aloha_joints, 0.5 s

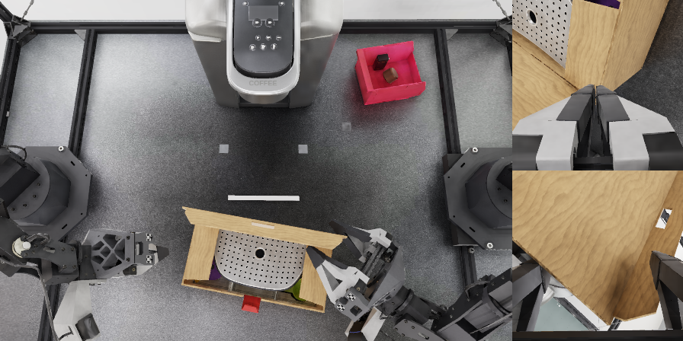R joints 49 13 39 -89 87 -2, -101 -92 193, 64 77 -6, -59 54 60, 71. L joints -41 -23 51 43 41 16, -122 170 163, 6 -64 -77, -7 76 -64, 0. Camera -165 1 815, 27 2 -96, 1 -100 -2
[-0.715, -0.410, 0.884, 0.750, 0.719, 0.274, 0.00, 0.861, 0.224, 0.681, -1.550, 1.524, -0.030, 1.00]

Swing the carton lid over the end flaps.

[-0.715, -0.410, 0.884, 0.750, 0.719, 0.274, 0.00, 0.905, 0.327, 0.612, -1.568, 1.616, -0.128, 0.99]
